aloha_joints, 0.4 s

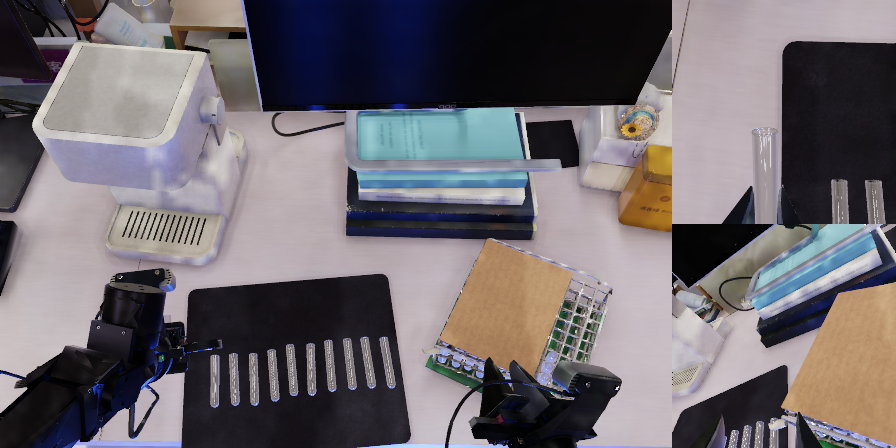R joints 44 44 13 19 28 40, 263 -155 168, 94 27 -21, 12 -83 -55, 32. L joints -12 77 44 -22 -10 -16, 331 258 77, 54 4 -84, 12 -99 2, 10. Camera 3 -1 866, 54 4 -84, 2 -100 -4
[-0.209, 1.350, 0.773, -0.388, -0.180, -0.282, 0.12, 0.776, 0.773, 0.227, 0.334, 0.487, 0.703, 0.37]

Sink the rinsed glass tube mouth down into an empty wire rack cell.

[-0.097, 1.378, 0.763, -0.158, -0.113, -0.148, 0.05, 0.870, 1.066, 0.330, 0.561, 0.534, 0.851, 0.37]
